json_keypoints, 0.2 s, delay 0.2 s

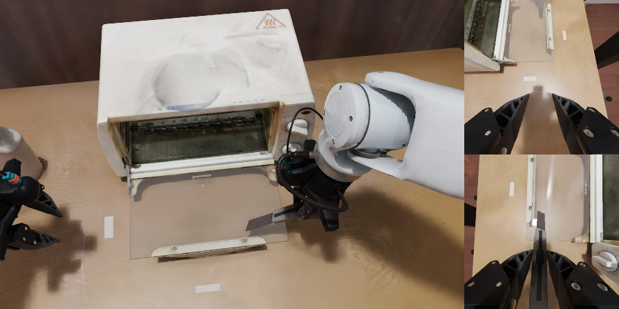R 451 -129 90, -2 23 -97, 100 2 -2, 23. L 453 276 114, 0 -41 -91, -100 0 0, 43. Camera 176 18 745, 51 -6 -86, -11 -99 0
{"right": {"points": [453.3, -157.3, 206.2, 429.3, -129.6, 90.0, 472.1, -128.9, 89.2]}, "left": {"points": [452.4, 325.2, 223.4, 421.2, 276.1, 113.9, 484.0, 276.4, 113.8]}}

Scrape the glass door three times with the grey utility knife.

{"right": {"points": [452.4, -121.1, 204.4, 439.8, -93.0, 88.0, 459.8, -92.7, 87.7]}, "left": {"points": [452.5, 325.2, 223.5, 420.9, 276.2, 113.9, 484.6, 276.5, 113.9]}}
